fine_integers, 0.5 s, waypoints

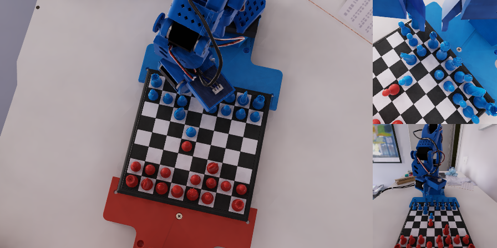R 116 -39 55, 0 0 -100, -75 66 0, 14. Camera 329 11 701, -23 -5 -97, -20 98 0
11553,-3875,5471,12931,-28629,-20,1358

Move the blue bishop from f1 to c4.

11918,-4198,3124,12895,-28506,-208,1341
